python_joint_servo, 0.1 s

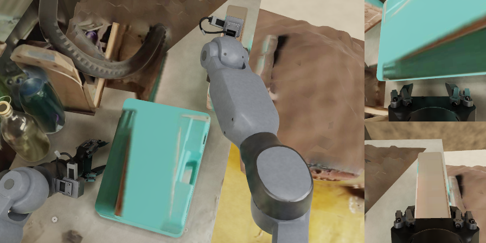R joints 16 90 -66 23 112 -29 25, 858 -88 111, 67 -3 -74, -5 -100 0, 64. L joints 67 -61 -23 -109 51 7 52, 494 194 30, 63 -29 -72, -76 -2 -65, 68. Camera 146 -95 1024, 44 9 -89, 20 -98 0
right.servo_j([0.277, 1.567, -1.144, 0.394, 1.947, -0.500, 0.432])
right.gripper.move(0.064)
left.servo_j([1.175, -1.073, -0.399, -1.901, 0.892, 0.120, 0.901])
left.gripper.move(0.068)

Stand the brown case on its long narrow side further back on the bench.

right.servo_j([0.281, 1.576, -1.147, 0.374, 1.938, -0.487, 0.417])
right.gripper.move(0.022)
